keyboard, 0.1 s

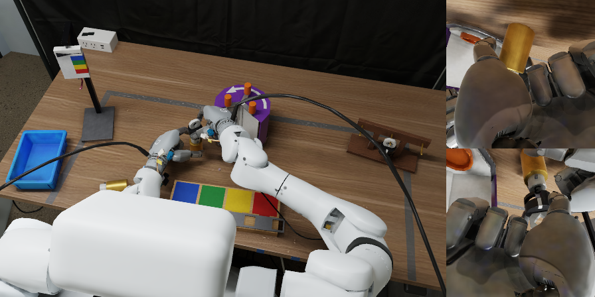R -78 984 776, -53 82 19, -31 2 -95, 41, tips -23 -131 245, -21 -185 246, -3 -139 141, 17 -141 135, 35 -148 125. L -83 1063 774, 63 71 30, -42 -1 91, 55, tips -66 133 225, -65 199 226, -30 149 127, -9 151 124, 10 157 116. Camera 1093, 0 81 58, 100 0 0

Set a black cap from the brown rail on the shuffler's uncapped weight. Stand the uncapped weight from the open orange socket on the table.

R> a1 f2 x41 L> e1 z4
